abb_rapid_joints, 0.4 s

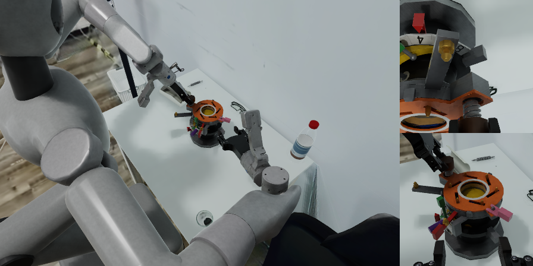R joints 109 87 -130 -96 73 -12 57, 400 -243 270, 31 90 -31, 94 -33 0, 49. L joints -104 28 112 -111 31 -12 -60, 440 29 195, 49 -13 -86, 27 96 1, 27. Camera 21 -565 878, 39 49 -78, 78 -63 0
T_ROB_R: MoveAbsJ [108.9,86.7,-129.6,-96.5,73.2,-11.5,57.4], vmax, fine, tool0;
T_ROB_R: g_MoveTo 48.8;
T_ROB_L: MoveAbsJ [-104.1,28.3,112.2,-111.1,31.2,-11.9,-59.7], vmax, fine, tool0;
T_ROB_L: g_MoveTo 27.1;

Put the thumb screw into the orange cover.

T_ROB_R: g_MoveTo 49.9;
T_ROB_L: MoveAbsJ [-104.1,28.6,112.1,-111.5,31.3,-11.9,-60.1], vmax, fine, tool0;
T_ROB_L: g_MoveTo 0.0;
